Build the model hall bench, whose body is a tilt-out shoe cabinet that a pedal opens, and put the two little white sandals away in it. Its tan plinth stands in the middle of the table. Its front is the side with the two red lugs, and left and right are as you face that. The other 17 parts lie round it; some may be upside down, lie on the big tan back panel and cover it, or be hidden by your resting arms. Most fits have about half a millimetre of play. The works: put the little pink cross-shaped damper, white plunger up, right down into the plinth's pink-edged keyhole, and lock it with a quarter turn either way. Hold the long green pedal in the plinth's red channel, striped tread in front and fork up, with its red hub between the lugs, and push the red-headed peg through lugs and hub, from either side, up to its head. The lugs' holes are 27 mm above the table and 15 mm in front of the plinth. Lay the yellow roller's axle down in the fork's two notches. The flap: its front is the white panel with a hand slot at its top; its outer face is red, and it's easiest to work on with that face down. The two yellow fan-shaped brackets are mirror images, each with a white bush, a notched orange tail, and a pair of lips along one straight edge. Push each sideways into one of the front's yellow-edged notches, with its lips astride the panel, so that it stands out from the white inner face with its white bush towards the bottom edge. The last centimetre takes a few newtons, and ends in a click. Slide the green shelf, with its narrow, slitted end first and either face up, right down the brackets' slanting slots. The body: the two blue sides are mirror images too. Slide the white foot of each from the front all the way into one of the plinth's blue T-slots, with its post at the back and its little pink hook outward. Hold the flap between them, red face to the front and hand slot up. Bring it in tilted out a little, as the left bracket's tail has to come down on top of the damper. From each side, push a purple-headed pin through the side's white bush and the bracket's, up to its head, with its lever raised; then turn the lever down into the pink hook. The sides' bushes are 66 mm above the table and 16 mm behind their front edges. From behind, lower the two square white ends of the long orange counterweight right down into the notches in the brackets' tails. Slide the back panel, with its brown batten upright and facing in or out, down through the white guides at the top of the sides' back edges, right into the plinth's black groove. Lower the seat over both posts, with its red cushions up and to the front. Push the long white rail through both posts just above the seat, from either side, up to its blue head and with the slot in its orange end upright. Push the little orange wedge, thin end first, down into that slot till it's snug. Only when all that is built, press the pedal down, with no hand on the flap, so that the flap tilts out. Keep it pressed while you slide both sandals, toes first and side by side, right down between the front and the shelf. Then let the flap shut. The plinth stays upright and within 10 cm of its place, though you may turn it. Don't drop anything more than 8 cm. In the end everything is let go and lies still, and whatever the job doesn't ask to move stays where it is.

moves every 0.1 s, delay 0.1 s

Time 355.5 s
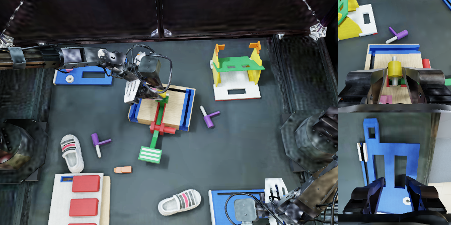C567 R561693255493599492501492400040 L493683342570570487519499598020

L499504499
L499506499
L499505499
L499505499
L499504499
L499505499
L499505499
L498505500
L499504500
L499505499
L499504499
L499505499
L499505499
L499505499
L499505499
L499505499
L499504500
L498505500
L499503499
L499504499
L500503500
L499504499500501501490
L498505497
L498505497
L498504497
L499504499
L500502500
L500502500
L500502499
L500502500
L501502499
L500503499
L501502499
L500502499
L501502499
L501502499
L501502499
L501502499
hold
L500502499
L500502499
L500502499
L500501499
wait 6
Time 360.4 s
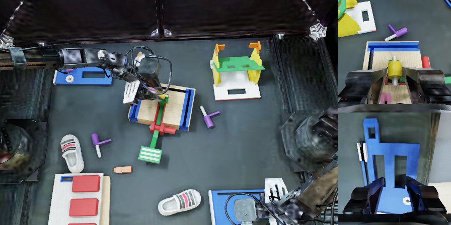C567 R561693255493599492501492400040 L492684341569571486520500598020

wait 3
L501500500
L501500500
L500504499
L500507500
L499507500499499501490
L499508499
L498508500
